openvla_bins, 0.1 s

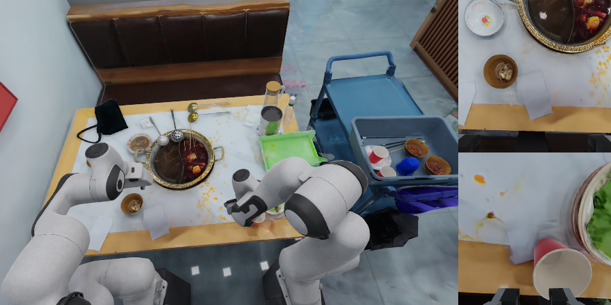R 96 273 1161, 18 66 73, 96 -27 1, 21. L -393 144 992, 4 54 84, 99 -11 2, 78. Camera 1258, -2 -54 -84

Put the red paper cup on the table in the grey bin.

130 134 134 128 128 129 97 128 128 128 128 128 128 255
